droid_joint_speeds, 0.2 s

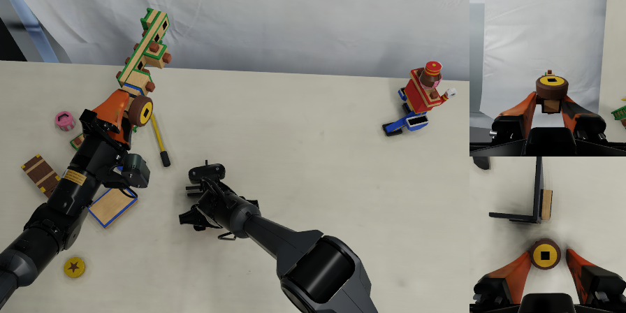R joints 39 129 -85 -10 42 40, 336 7 15, 24 2 -97, 23 -97 3, 65. L joints -19 79 -40 8 -38 80, 405 159 338, 94 -35 7, 6 -5 -100, 42. Camera -17 -42 989, 46 2 -89, 4 -100 0

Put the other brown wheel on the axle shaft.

[0.00, 0.01, -0.01, 0.01, 0.02, -0.01, 0.38, 0.00, 0.00, 0.00, 0.00, 0.00, 0.00, 1.00]
